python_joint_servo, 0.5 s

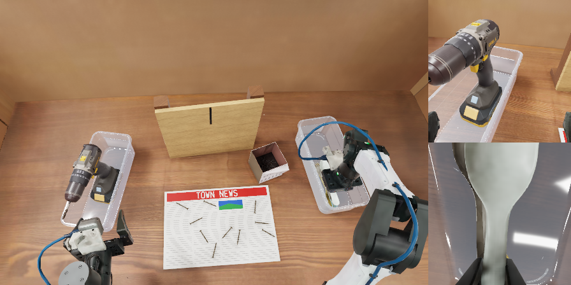R joints -16 113 78 -55 1 -24, 341 -360 48, -1 -1 -100, 11 -99 0, 16. L joints 22 10 15 -20 13 2, 224 303 209, 96 17 -24, 18 -98 2, 95. Camera 45 21 933, 47 -1 -88, -3 -100 -1
right.servo_j([-0.288, 1.973, 1.367, -0.963, 0.011, -0.416])
right.gripper.move(0.016)
left.servo_j([0.381, 0.168, 0.268, -0.354, 0.221, 0.040])
left.gripper.move(0.095)

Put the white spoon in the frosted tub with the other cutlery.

right.servo_j([-0.290, 1.976, 1.360, -0.963, 0.011, -0.417])
right.gripper.move(0.000)
